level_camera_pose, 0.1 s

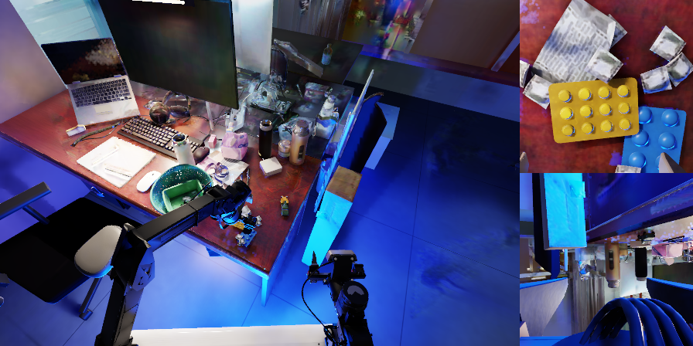R 223 751 303, -4 27 96, -100 -4 -3, 88. L -79 789 434, 11 97 23, 91 -1 -41, 79. Camera 839, 1 76 65, 100 -1 0
R556688326496527596400496497088 L480697359511597523591499459079

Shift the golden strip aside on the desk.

L480698359510597523591500459079
